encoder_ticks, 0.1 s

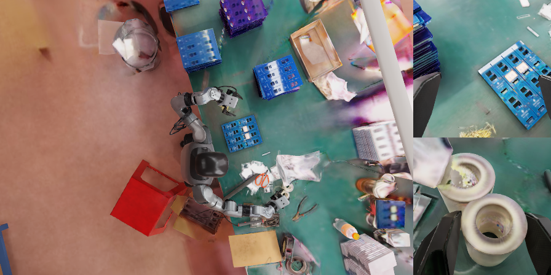R joints -59 -31 7 41 9 28 47, 434 -154 54, 64 50 -58, 61 -79 -1, 48. L joints 60 58 110 -33 -83 63 -47, 152 283 238, 75 -28 -59, -35 -94 1, 82. Camera 84 116 2019, -4 1 -100, 100 5 -4
1379,1692,2128,2510,2148,2362,2583,48,2735,2703,3298,1678,1104,2769,1514,82

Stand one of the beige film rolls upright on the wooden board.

1384,1675,2124,2485,2154,2389,2599,3,2735,2703,3298,1678,1104,2769,1514,82
